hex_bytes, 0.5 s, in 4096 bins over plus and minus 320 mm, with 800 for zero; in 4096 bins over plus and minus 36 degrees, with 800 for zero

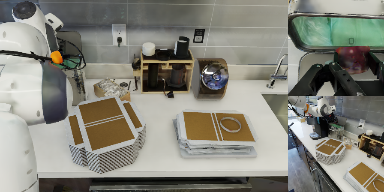R -380 518 947, -8 77 63, -99 0 -13, 53. Camera 777, 1 62 79, 100 -2 0

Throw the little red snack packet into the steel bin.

8037FE7FF800800800DD5
